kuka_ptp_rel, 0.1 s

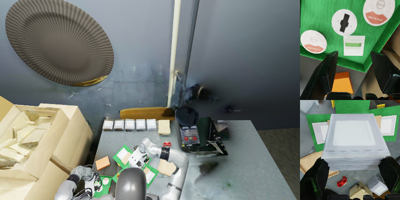R joints -115 -50 66 -11 22 31 91, 246 -12 234, -3 17 -98, 71 69 10, 66. L joints -79 101 -93 -3 44 -57 -31, 166 292 48, -4 1 -100, -20 98 2, 48. Camera -50 -46 1071, 66 -4 -75, -4 -100 1

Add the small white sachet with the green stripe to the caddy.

R: PTP_REL {A1 -4.08, A2 1.94, A3 4.51, A4 -0.54, A5 0.60, A6 1.08, A7 -3.24}
R: GRIP(25.8)
L: GRIP(48.4)
